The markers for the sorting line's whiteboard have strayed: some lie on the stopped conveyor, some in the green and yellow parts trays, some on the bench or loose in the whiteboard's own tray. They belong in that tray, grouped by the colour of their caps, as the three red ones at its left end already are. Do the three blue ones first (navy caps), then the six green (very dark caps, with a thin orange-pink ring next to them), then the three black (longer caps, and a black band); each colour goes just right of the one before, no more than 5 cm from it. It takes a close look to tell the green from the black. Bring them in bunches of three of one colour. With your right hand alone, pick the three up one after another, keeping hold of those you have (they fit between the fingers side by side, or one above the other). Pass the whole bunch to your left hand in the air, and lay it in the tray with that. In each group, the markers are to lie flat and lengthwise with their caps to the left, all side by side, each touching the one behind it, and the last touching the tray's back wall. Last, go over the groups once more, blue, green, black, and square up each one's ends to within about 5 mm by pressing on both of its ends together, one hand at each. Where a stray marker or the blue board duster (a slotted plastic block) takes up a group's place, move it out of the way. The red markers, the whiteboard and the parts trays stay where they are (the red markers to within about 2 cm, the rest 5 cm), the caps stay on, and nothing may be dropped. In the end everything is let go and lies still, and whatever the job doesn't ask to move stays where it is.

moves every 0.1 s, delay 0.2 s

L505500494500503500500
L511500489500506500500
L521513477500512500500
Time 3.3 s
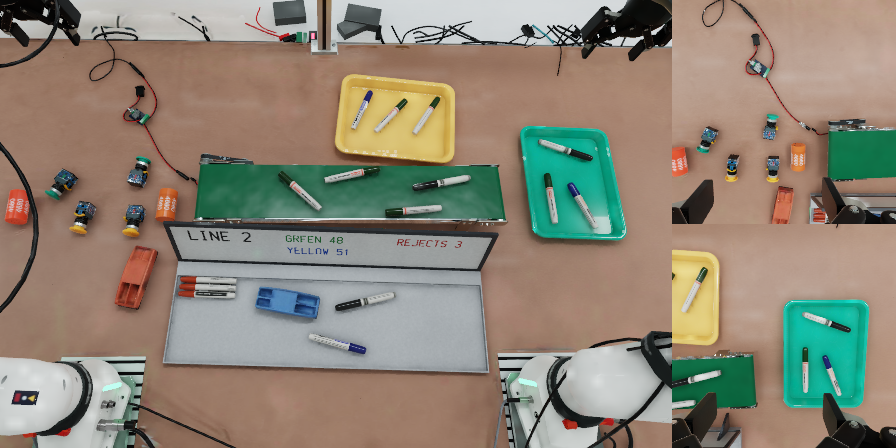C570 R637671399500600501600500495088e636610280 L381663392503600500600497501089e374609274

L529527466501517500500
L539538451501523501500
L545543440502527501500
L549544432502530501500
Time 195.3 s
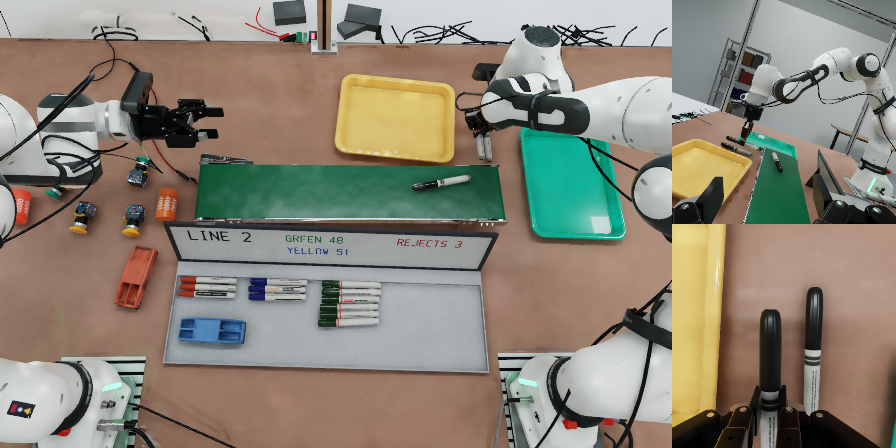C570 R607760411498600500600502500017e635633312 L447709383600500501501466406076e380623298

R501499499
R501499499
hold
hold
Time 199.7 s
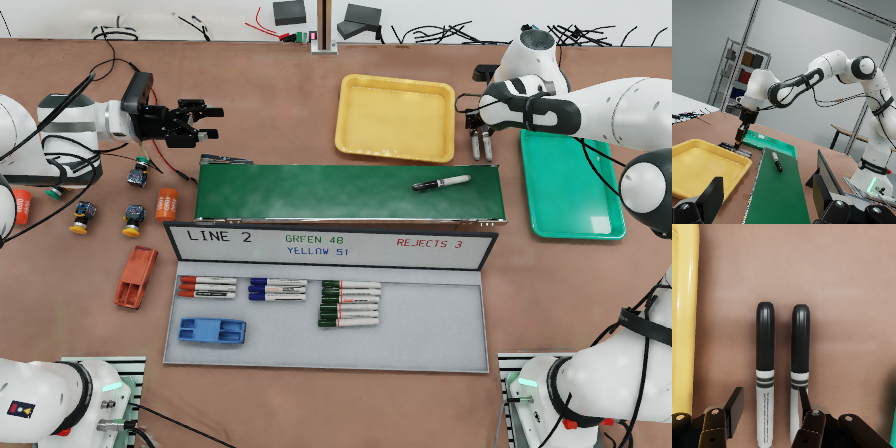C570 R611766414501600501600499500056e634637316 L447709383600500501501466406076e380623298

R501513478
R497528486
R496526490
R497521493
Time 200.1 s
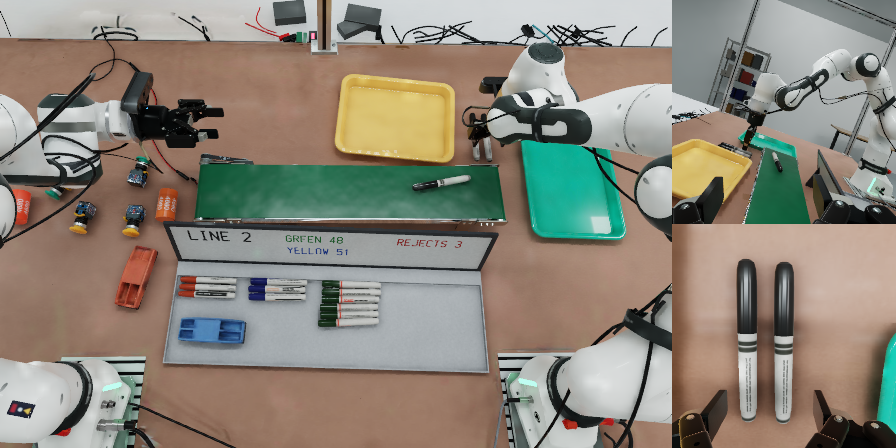C570 R614767406502600500600498500074e636633312 L447709383600500501501466406076e380623298

R497512496
R496505497
R497502498
R497500498
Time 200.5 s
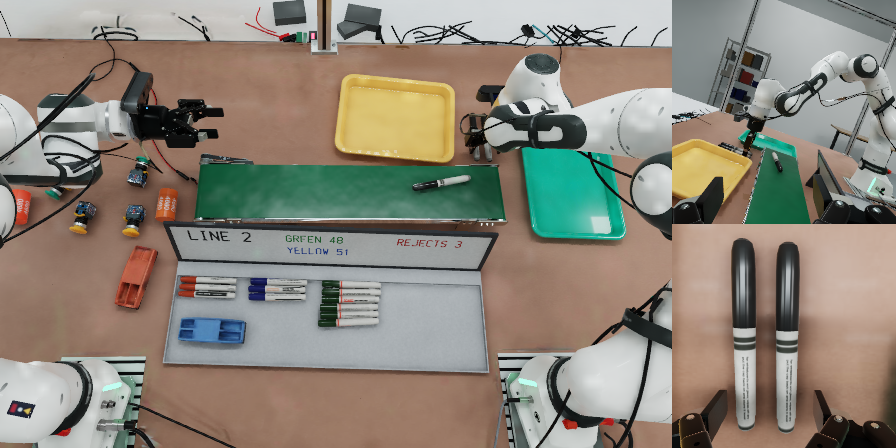C570 R614773405500600499600500500074e636635314 L447709383600500501501466406076e380623298

R497500498500501501460
R498500497500501501460
R498500497500501501460
R498500497500501501460
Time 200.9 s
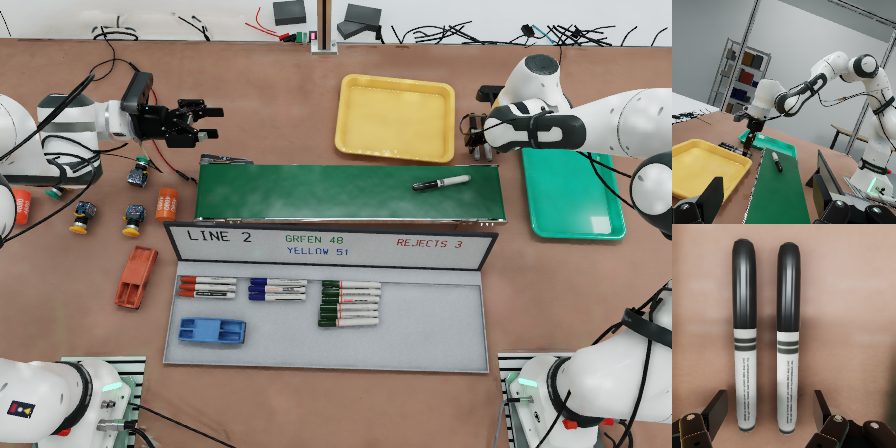C570 R614773405500600500600500500066e636635314 L447709383600500501501466406076e380623298

R498499498500501501460
R498499498500501500465
R498499498500501500466
R498499498500501500466
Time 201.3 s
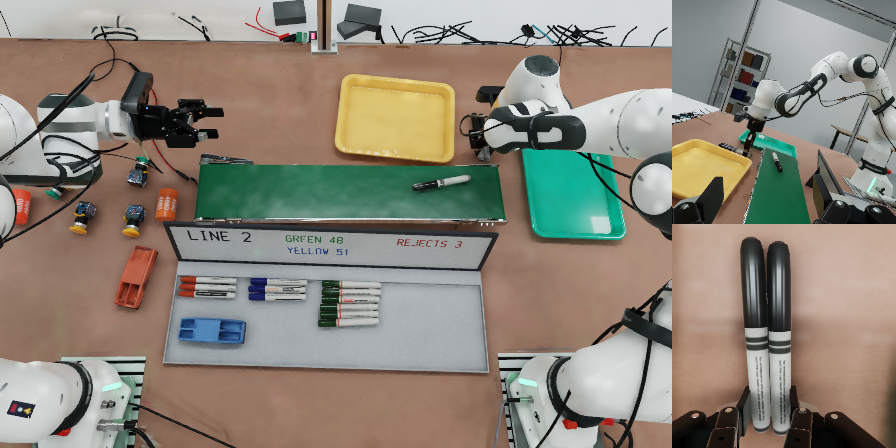C570 R614773405500600500600500500034e636635314 L447709383600500501501466406076e380623298

R498499498
R499499498
R499499498
R499499498
R499471498
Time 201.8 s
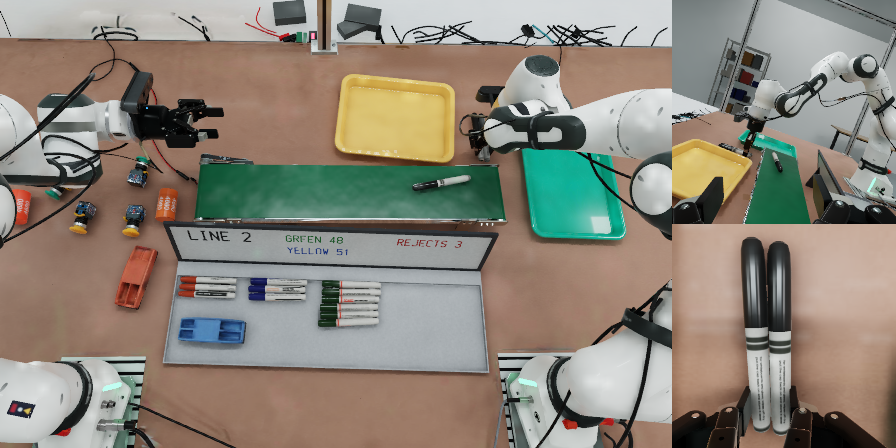C570 R613773405500600500600500499034e636635314 L447709384600500501501466406076e380623298

R499442498
R498414494500493500490
R499396488499487499490
R497418477499475499490
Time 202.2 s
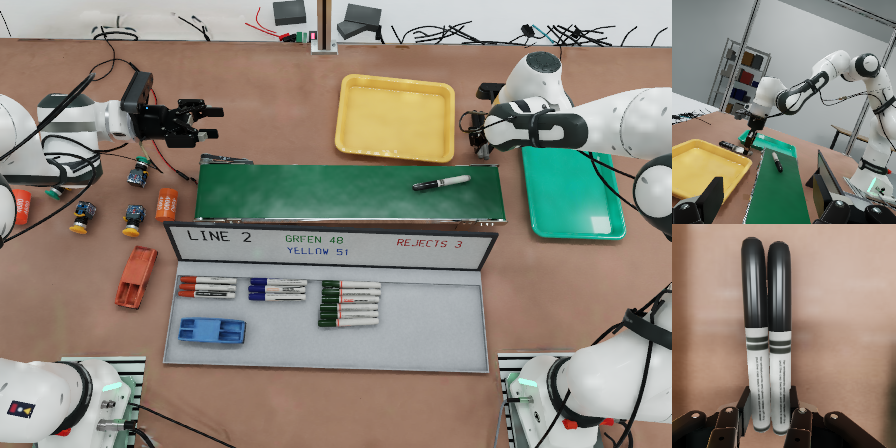C570 R612767405499600500600501498034e635632311 L447709384600500501501466406076e380623298

R496449469499466499490
R492479461499456500490
R489496456498449500490
R487499456499445500490
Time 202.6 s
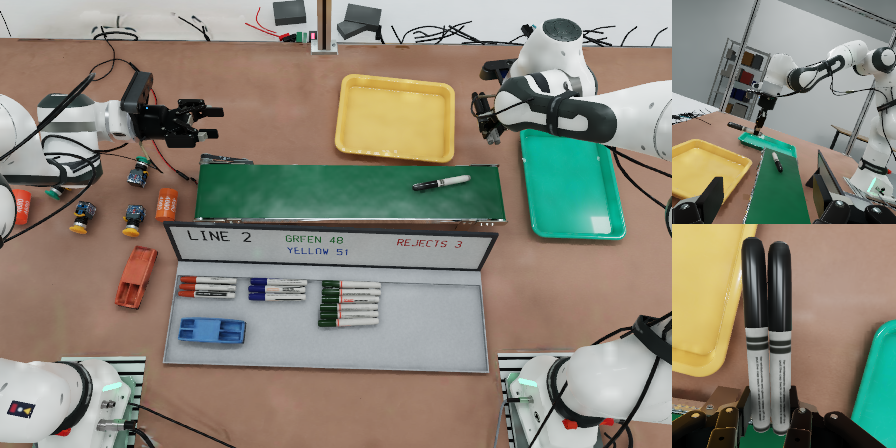C570 R608744400500600501598500521034e634620298 L447709384600500501501466406076e380623298

R485495459501444500490
R486491460502444500490
R486488460502443500490
R487487461502443500490
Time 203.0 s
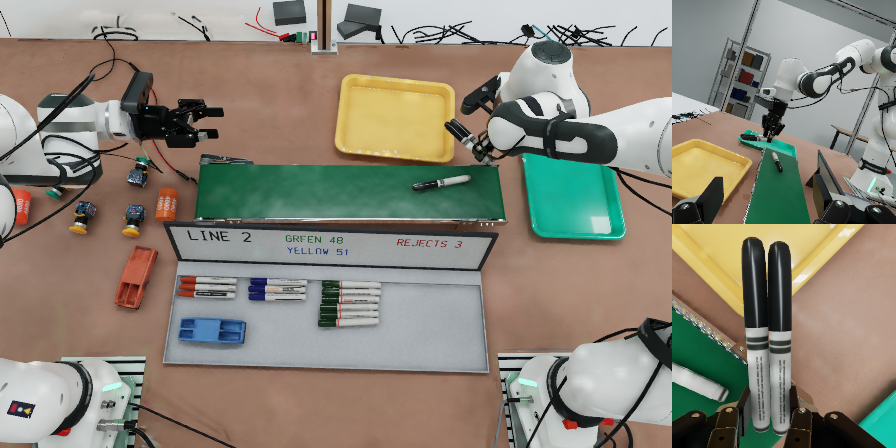C570 R601746386499600498573502568034e633616292 L447709384600500501501466406076e380624298

R487486461502443500490
R488487465502447500490
R489487469502451500490
R493487477503461500490
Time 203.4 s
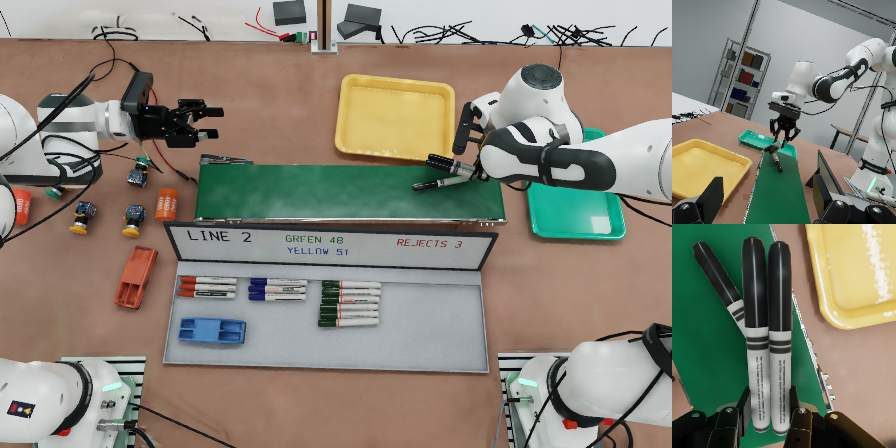C570 R595745372499600497525503597034e631611283 L447709384600500501501466406076e380624298

R495487485503468500490
R500488494503479500490
R502488501502487500490
R502489506502493500490
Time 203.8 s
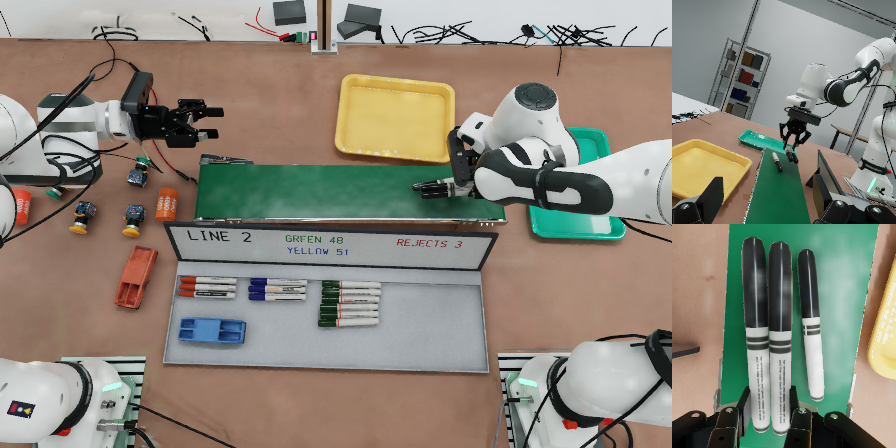C570 R591745363500600498488502599034e629609276 L447709384600500501501466406076e380624298

R502489509502495500490
R501490509502496500490
R501490509502496500490
R501490508502497500490
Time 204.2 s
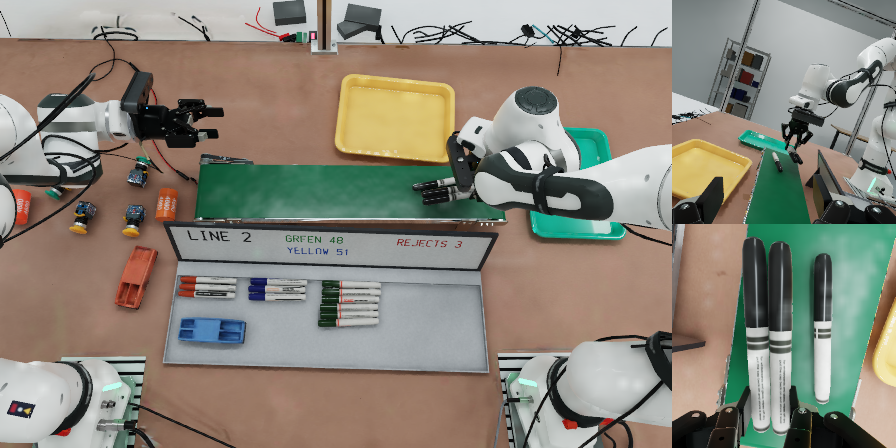C570 R591744362500600498482502598034e628608274 L447709384600500501501466406076e380624298

R501492507
R499495505
R498498503
R498500502
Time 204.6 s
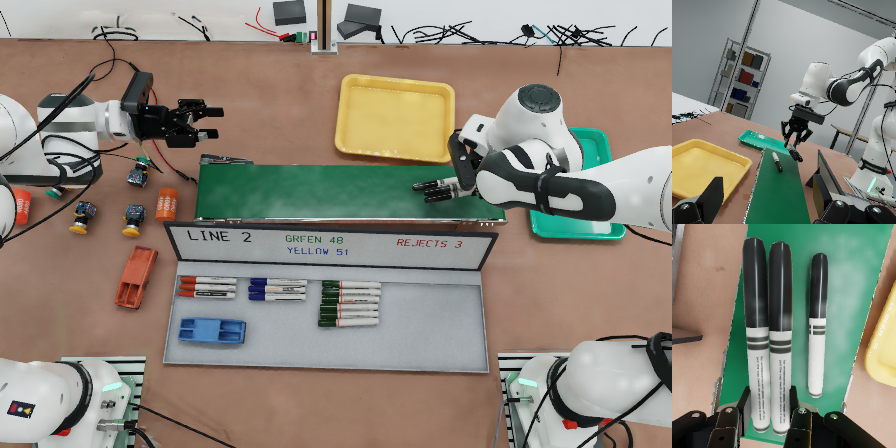C570 R592742363500600500479500598034e628608272 L447709384600500501501466406076e380624298

hold
hold
hold
R499502500
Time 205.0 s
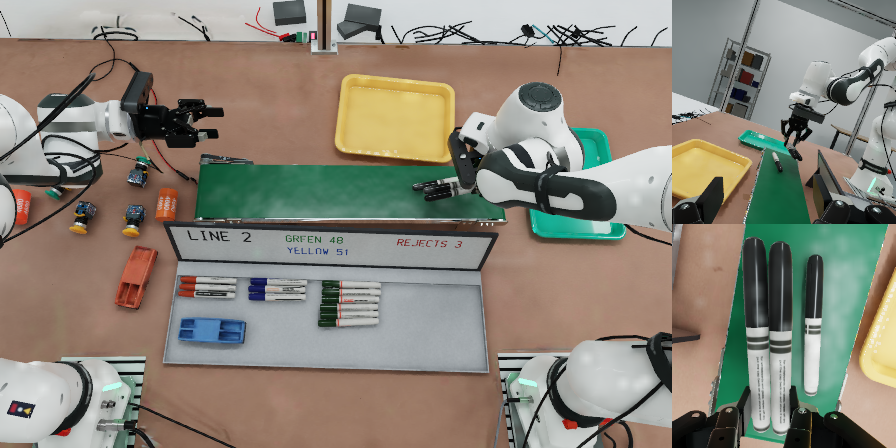C570 R592741364500600501479499598034e628608272 L447709384600500501501466406076e380624298

R499502499
R499502500
R499502500
R499502500
R499502501
R497514501
R496526501
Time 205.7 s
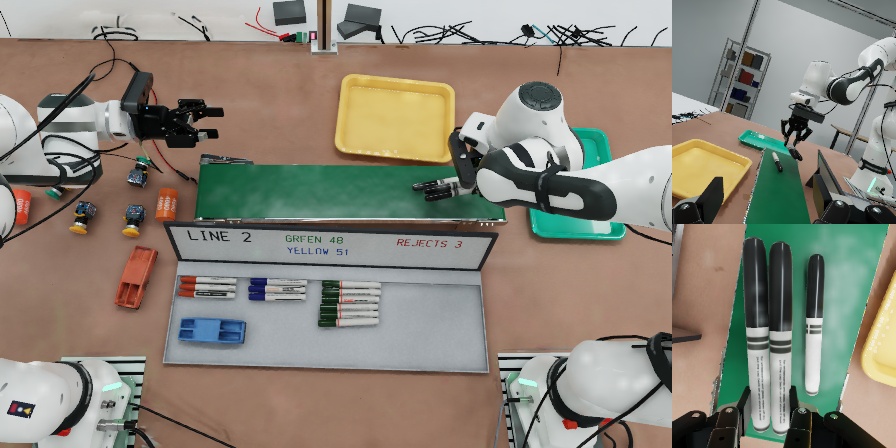C570 R592741364500600500479500598033e628608272 L447709384600500501501466406076e380624298

R495534501
R496539503
R497534503
R499527504
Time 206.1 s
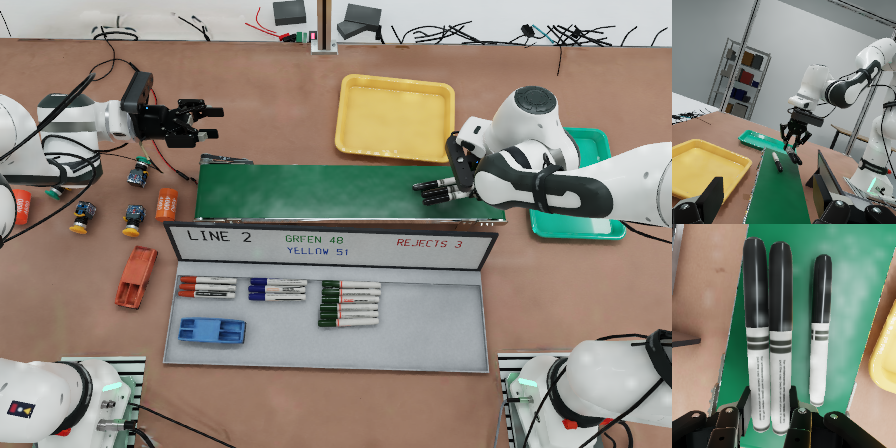C570 R591746363500600498478502598033e629609276 L447709384600500501501466406076e380624298

R501518504
R501511505503502499490
R501506505503502498490
R500503505503501498490
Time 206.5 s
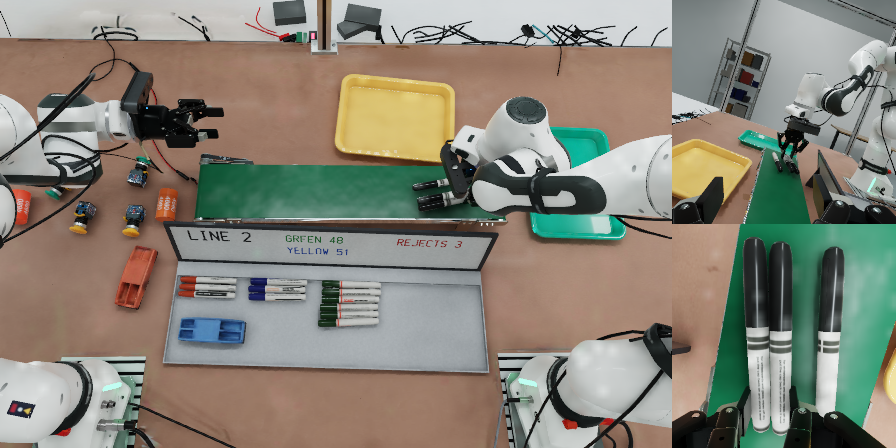C570 R590754362499600497478503598033e631611283 L447709384600500501501466406076e380624298

R500503505503501498490
R500503504503501499490
R500503503503501499490
R500503502
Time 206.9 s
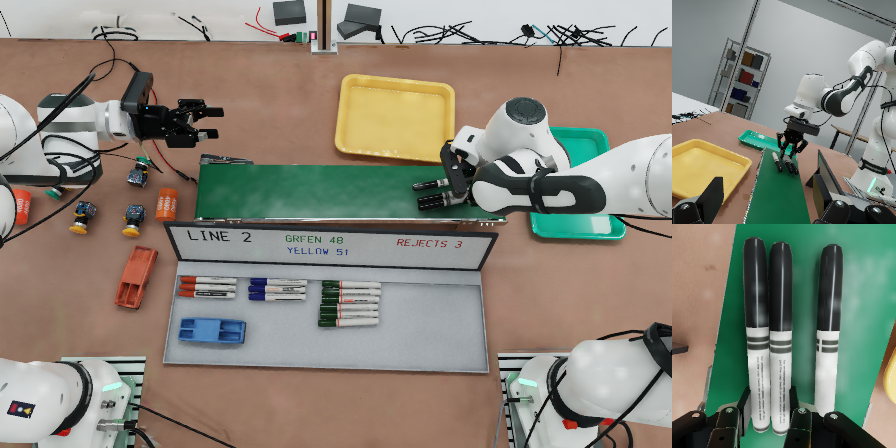C570 R591754363499600497478502598033e631612284 L447709384600500501501466406076e380624298

R499503500
R500502499
hold
R501500498
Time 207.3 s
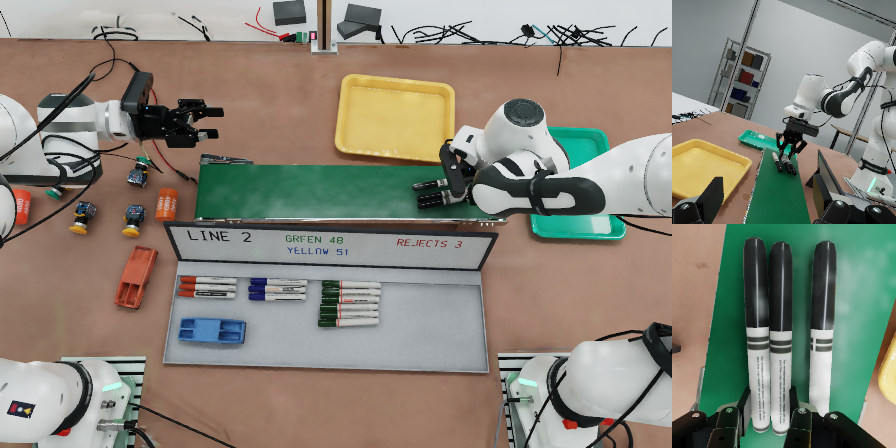C570 R590755364499600499479501598033e631612284 L447709384600500501501466406076e380624298

R501500498
R501500498
R501500498
R501500498
R501500498
R501500498
R501495498500500499514 L513498500500499498500
R501491498500500499507 L525496501500498496500
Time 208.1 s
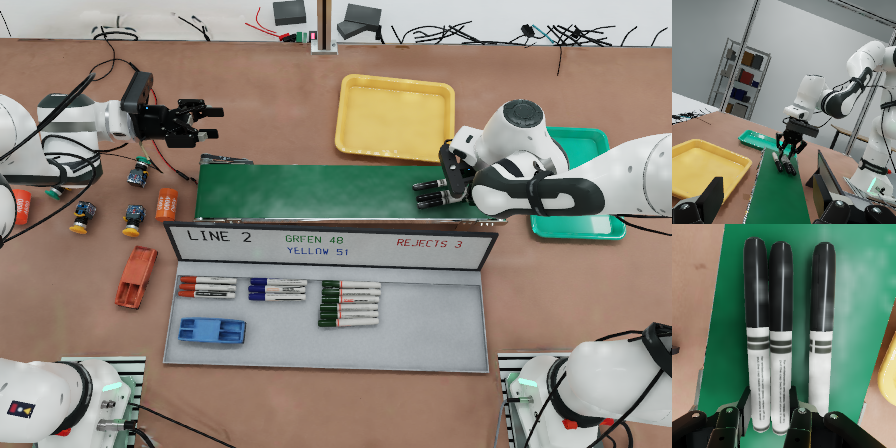C570 R590755364499600500479500598033e631612284 L447709384600500501501466406076e380624298

R502480498500500499507 L544494502500496492500
R502470498 L558493506500494489500
R499469508500500499540 L567495507500492487500
R497472518499499499540 L571497507500492487500
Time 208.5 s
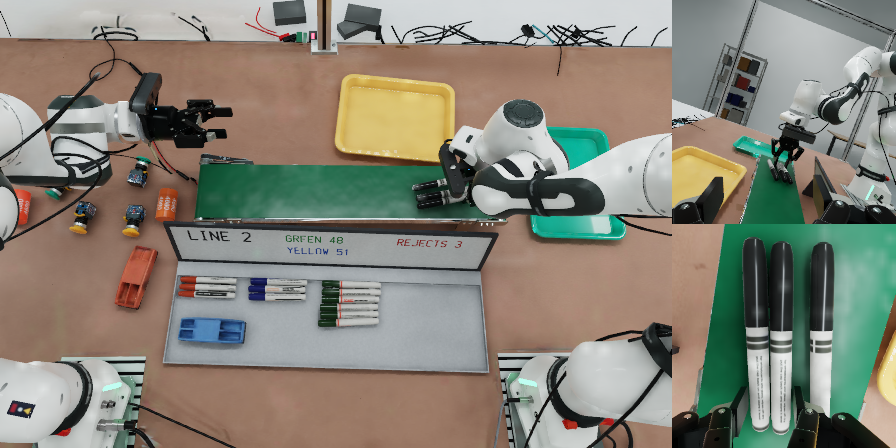C570 R590755364499600500480500598041e631612284 L454707383600495501499465406076e381624299

R495481516498499500540 L571498508500492487500
R495490512498499501535 L570498510500493488500
R495510506497499501522 L560498511500493490500
R496528503497499501509 L552498511500494491500
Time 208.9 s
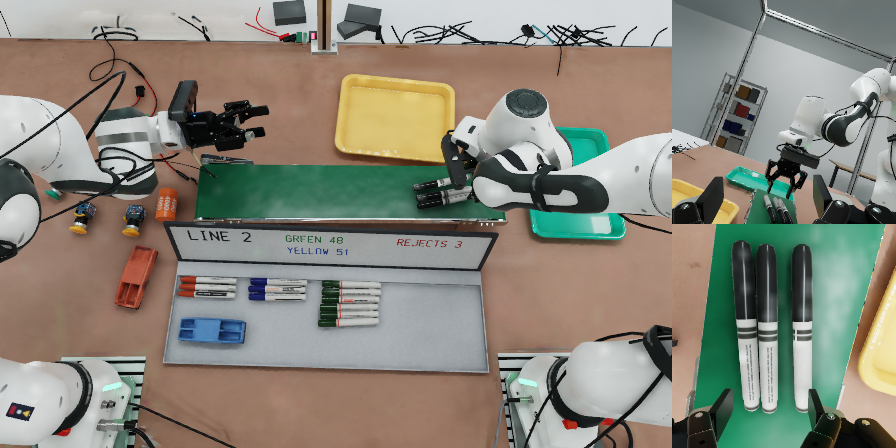C570 R591749368501600502481498598073e630611282 L475704383598480506499465406076e387628301

R496527503497499501500 L532500510500495494500
R495521505 L517502509500496497500
R495511505 L506503509500496500500
R496502506 L502502508500496500500
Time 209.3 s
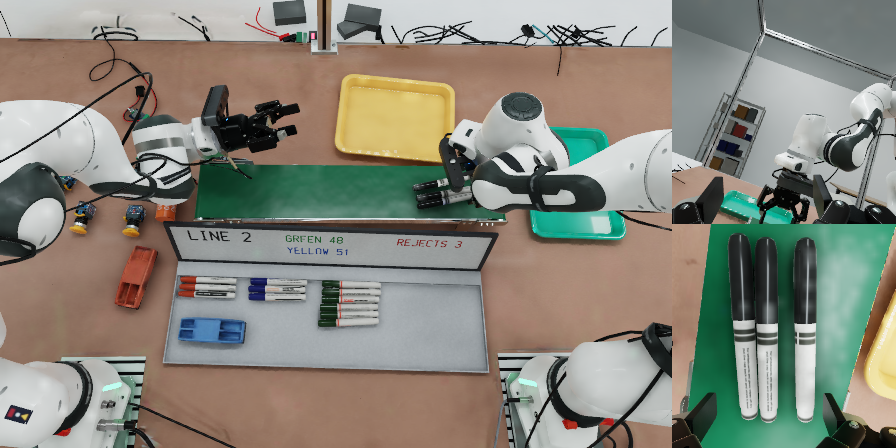C570 R591754367501600500480500598088e631612285 L490703384595471509498465406076e391632304

R496498507 L501501507500496500500
R496497508 L501501507500496500500
R497497508500500501460 L502503504500497501500
R497497508500500501460 L502503502
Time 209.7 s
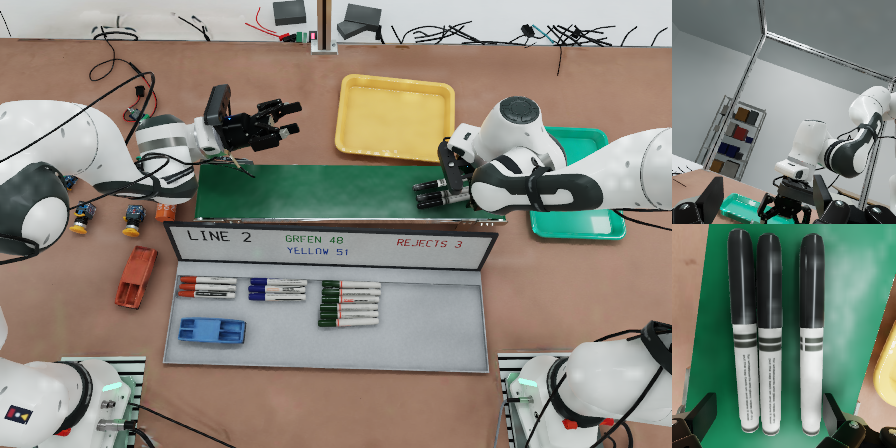C570 R590756366500600499480501598088e631613287 L490702385595470510499465406076e392633305

R497497508500500500460 L502503499
R497498507500500500460 L501501499
R498499505500500500460
R499501502499500500460
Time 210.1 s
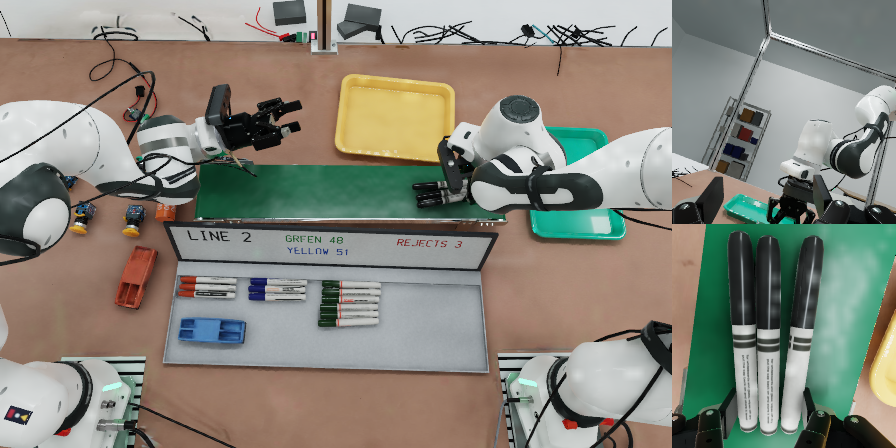C570 R590756368500600500480500598053e631613287 L491703386595471512501465406076e392633305

R500501501499500500460
R500501500499500500460
hold
hold
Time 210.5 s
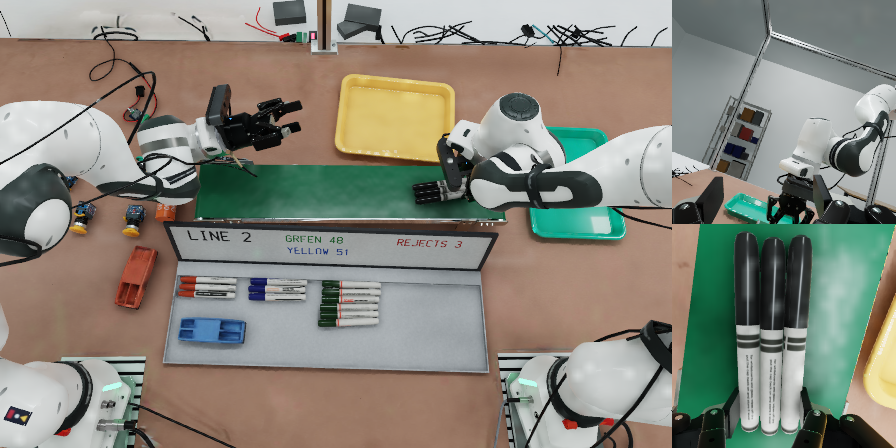C570 R589756369500600500480500598051e631614288 L491703386595471512501465406076e393633305

hold
hold
R501488499
R501476499
R497464500500504502490
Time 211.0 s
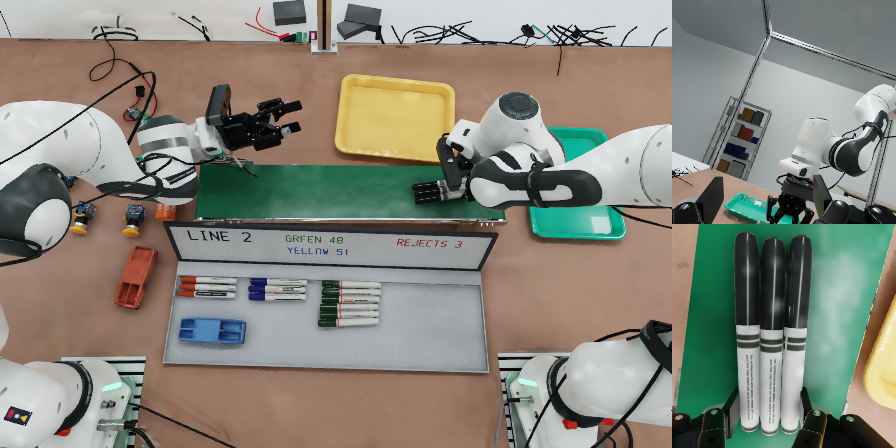C570 R590756369500600499480500598051e631614288 L491703386595471512501465406076e393633305

R493454499500507504490
R488455499500514507490
R486460498500519509490
R481468499499527512490
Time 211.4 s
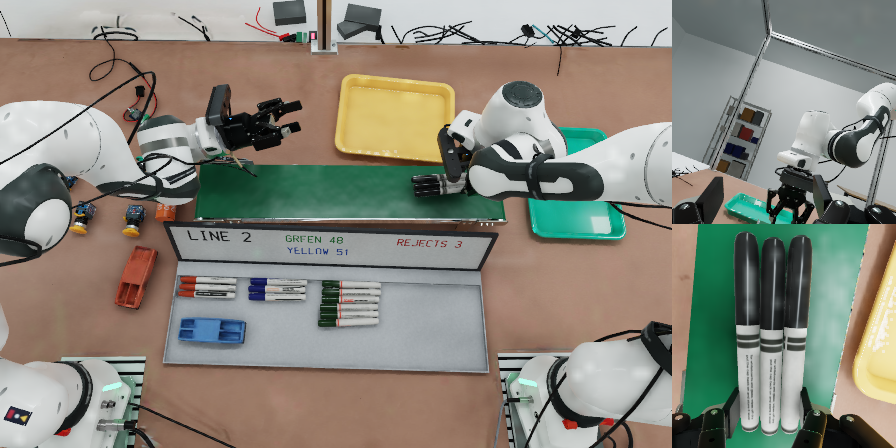C570 R588750370498600498486501599051e631613286 L491703386595471512501465406076e393633305

R477474500497535514490
R474476502495539516490
R472476504493541516490
R471476506491541517490
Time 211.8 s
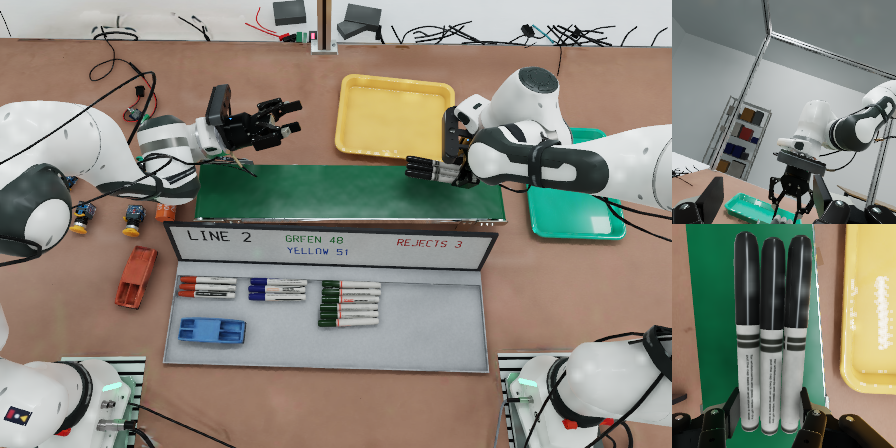C570 R580742371485599498513504599051e630611281 L491703386595471512501465406076e393633305

R471475507490541517490
R471475507488540517490
R471476507486540517490
R470476508483539518490
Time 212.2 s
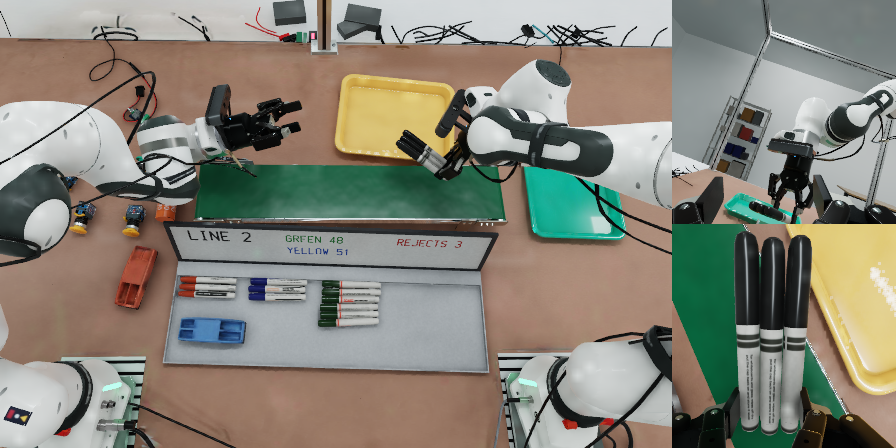C570 R571737373467595498550519585051e629611281 L491703386595471512501465406076e393633305

R469477508482539518490
R469478510480538518490
R468480511478537518490
R468481512476535519490
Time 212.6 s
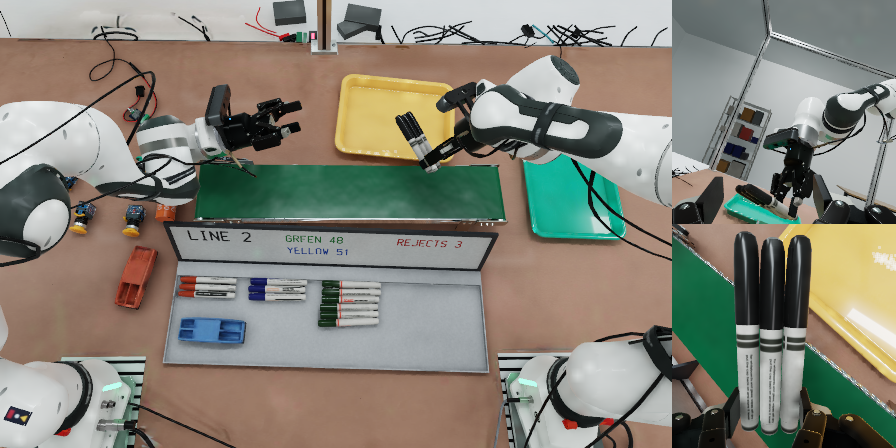C570 R561730374452587498573542554051e629611281 L491703386595471512501465406076e393633305

R467481513475534520490
R467481514473533520490
R467481515472533519490
R467480515471531519490
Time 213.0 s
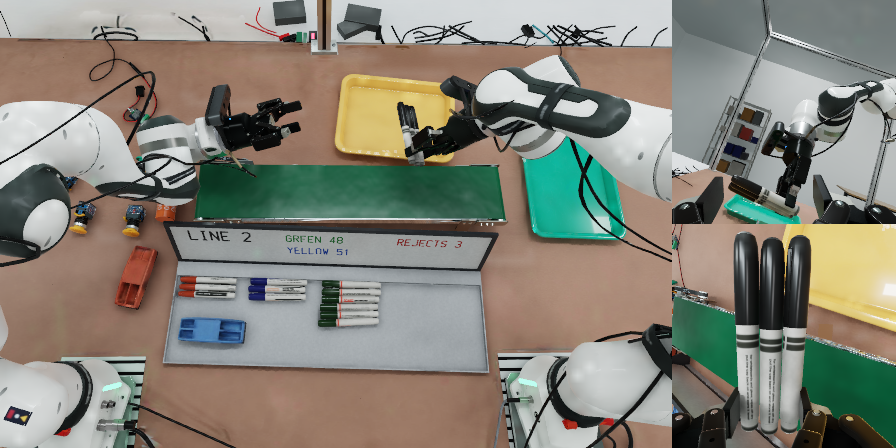C570 R551725376437577497576563514051e629612283 L491703386595471512501465406076e393633305

R467480515470530519490
R468479515468529519490
R468479515467527519490
R468479516466526519490
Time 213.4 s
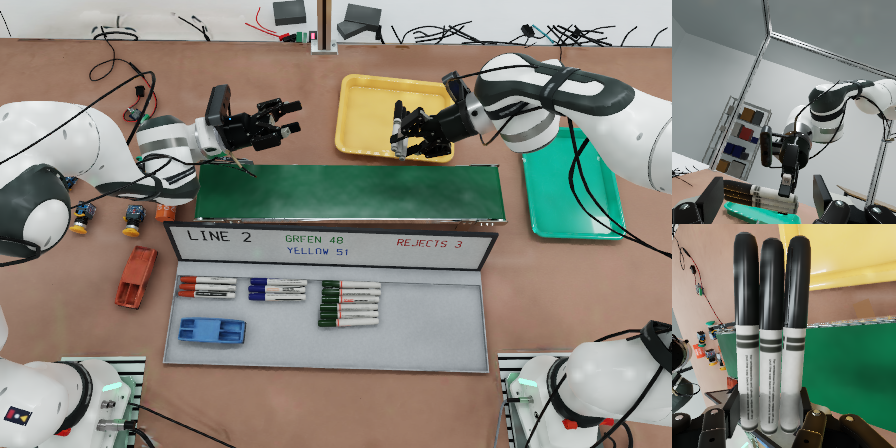C570 R541720378424565497563572471051e630614288 L491703386595471512501465406076e393633305

R468479516465524520490
R468480516464523520490
R468480516463521520490
R468480517462519519490
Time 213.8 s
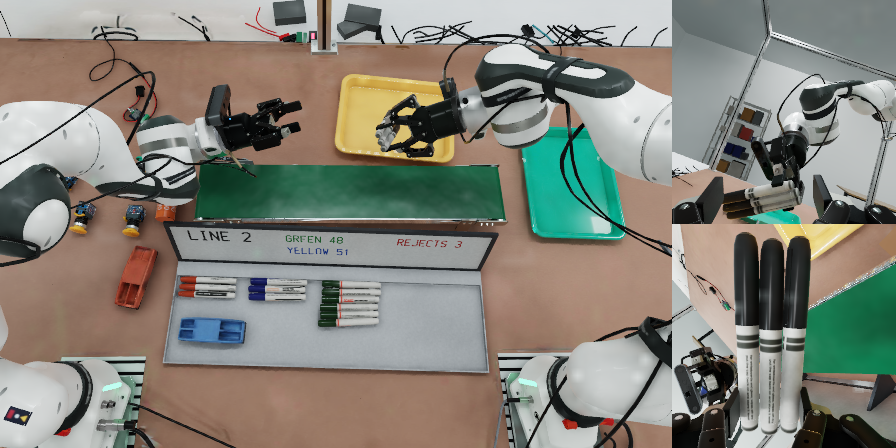C570 R531715380413550497539564433051e631617293 L491703386595471512501465406076e393633305

R468479517461518519490
R468478518460516519490
R468478517460514519490
R468479517459512519490
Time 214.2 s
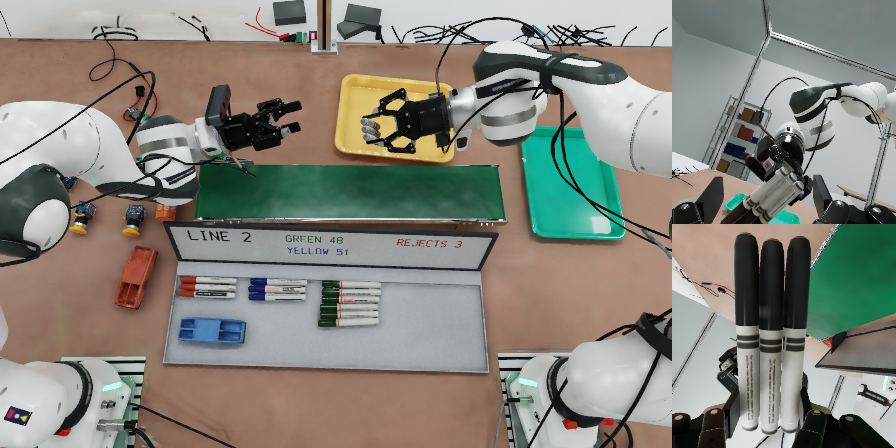C570 R522710382406533496516536408051e631621299 L491703386595471512501465406076e393633305

R467479518459511519490
R470479517463509517490
R473479516467507516490
R479478515473505513490
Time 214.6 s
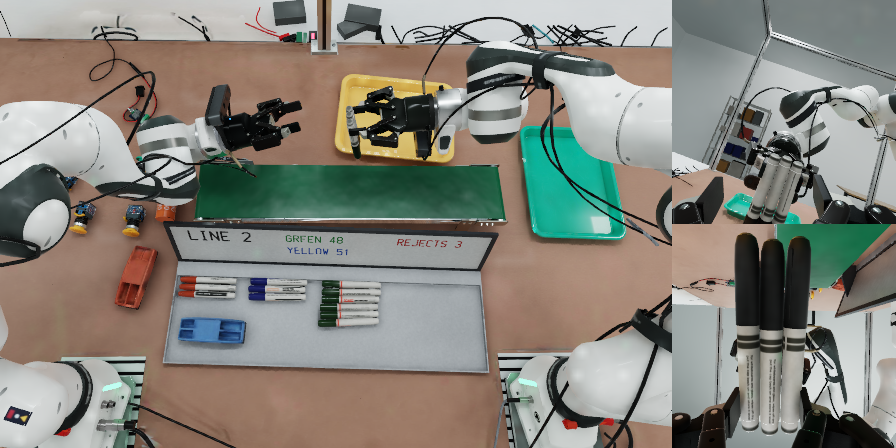C570 R512705384401515496504497400051e632626306 L491703386595471512501465406076e393633305

R484477514479505511490
R491482512486504507490
R495486510492504505490
R498490508496504503490
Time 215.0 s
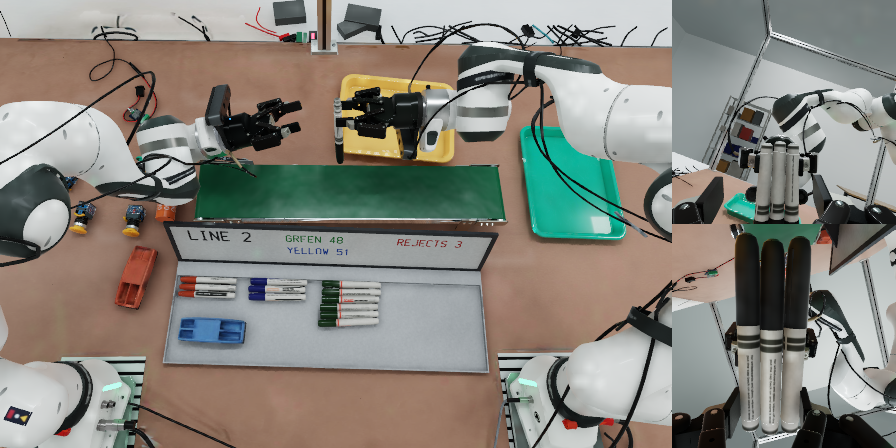C570 R506700386400503496503471404051e631631310 L491703386595471512501465406076e393633305

R499492507497504502490
R499493507498504502490
R499493506498503502490
R500495505499503501490
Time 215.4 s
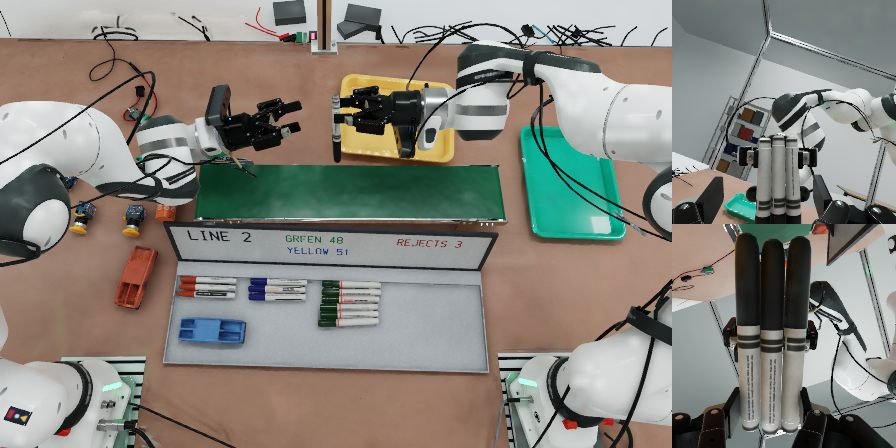C570 R505699387400502496503467406051e631631311 L491703386595471512501465406076e393633305

R501497505
R502499504
R502500503
R502501501
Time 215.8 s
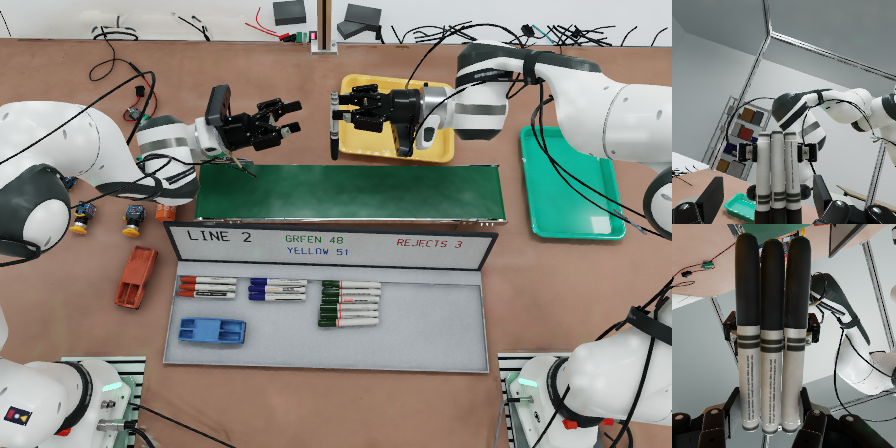C570 R505697388400500498502466406051e631631311 L491703386595471512501465406076e393633305

hold
hold
R500502498
R500501498
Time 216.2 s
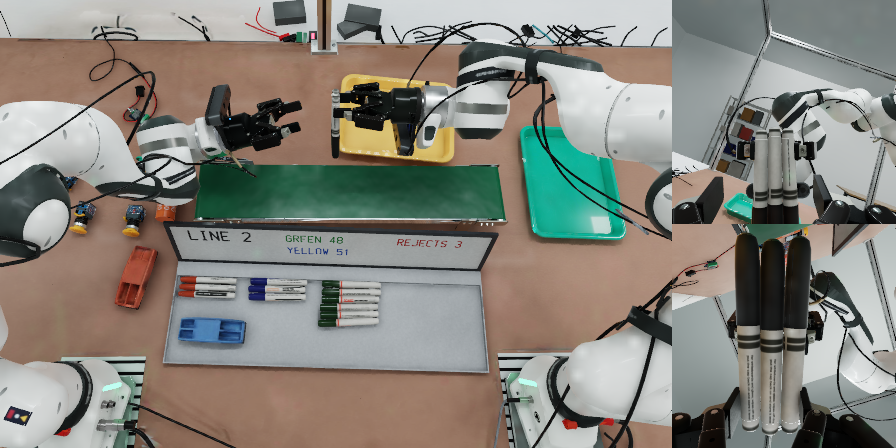C570 R505697389400500499501466406050e632631311 L491703386595471512501465406076e393633305

R500501498
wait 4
L513501499
L525501499
L538501499
L547502503
L548503506
L546504507
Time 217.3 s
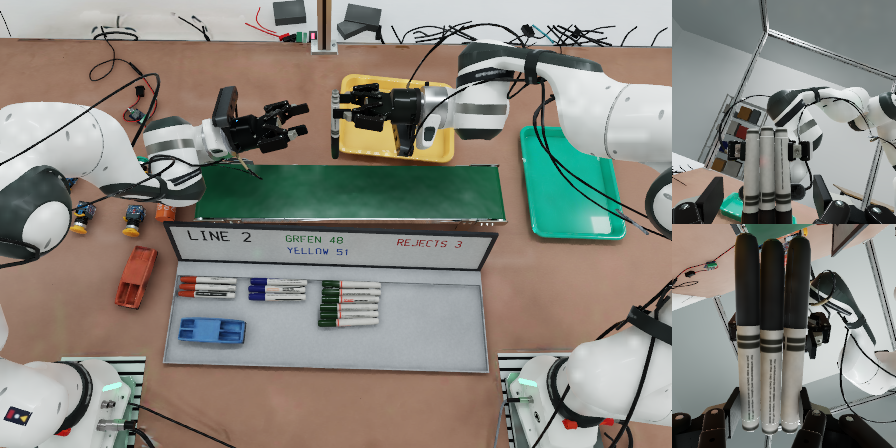C570 R505697389400500499501465406050e632631311 L496702384595471510500465406076e394633304

L536505508
L527506510
L517505510
L510504511
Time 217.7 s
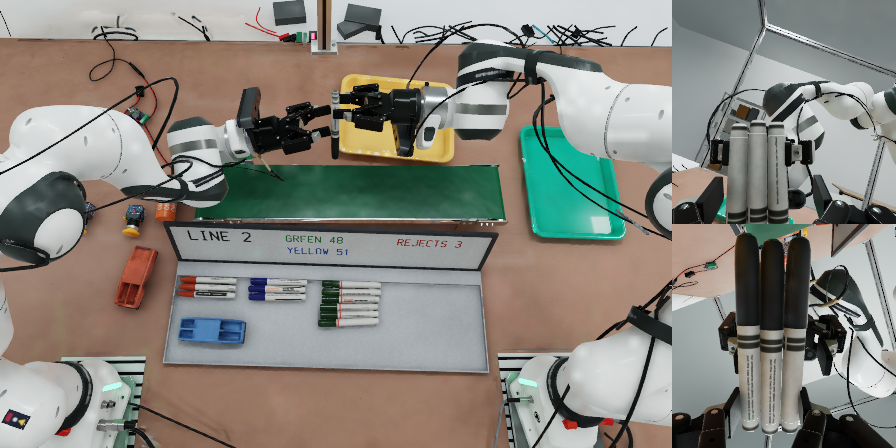C570 R505698389400500499501465406050e632631311 L508702383595472510499465406076e398636305

L507504510
L506503509
L506503508
L506503508
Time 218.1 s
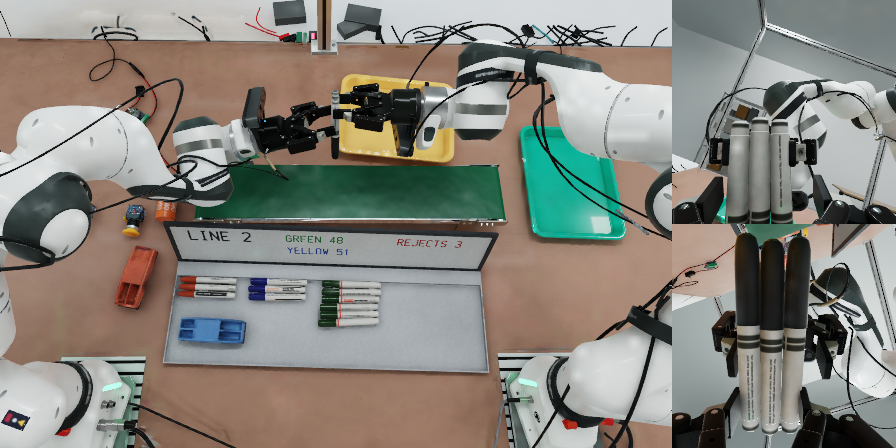C570 R505698389400500499501466406050e632631311 L510703384595471509499465406076e399637306

L506503506500498500460
L505503504501499500460
L503502502501499500460
L500501501501499500460
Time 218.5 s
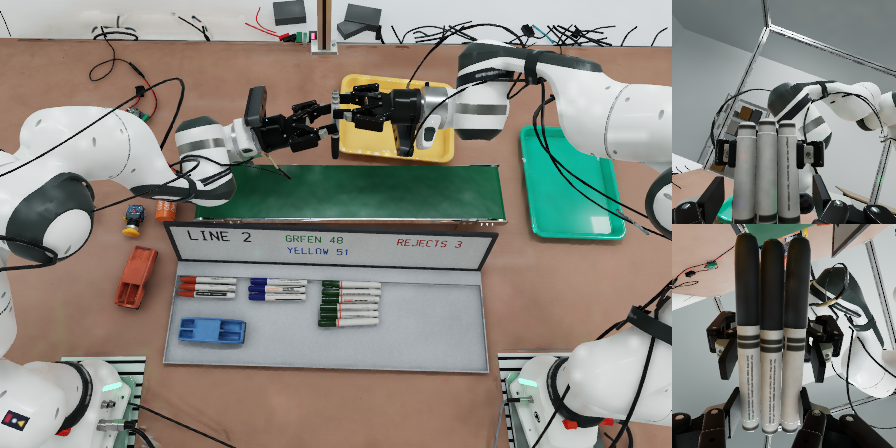C570 R505698389400500499501466406050e632631311 L511703385595471511500464407066e399638306

L499501500501500500460
L499500500501500500460
L499500500500500500460
hold
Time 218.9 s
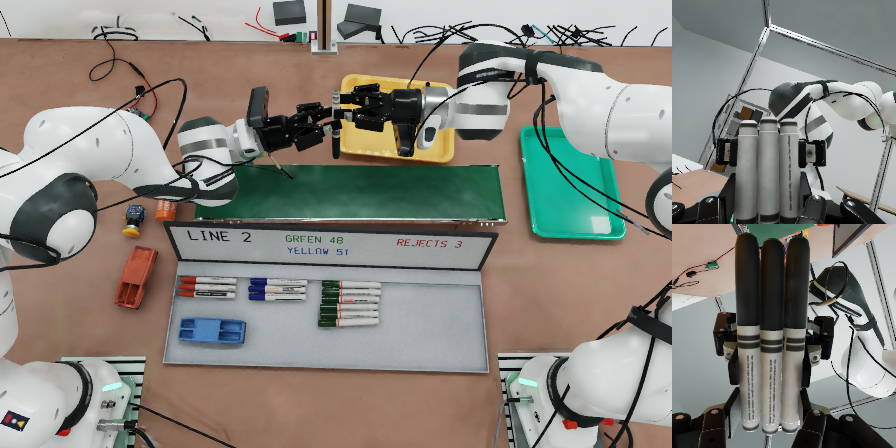C570 R505698389400500500500466406050e632631311 L512703386595471512501464407052e400638306

hold
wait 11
R499499499500500500520
R499499499500500500520
R499499499500500500520
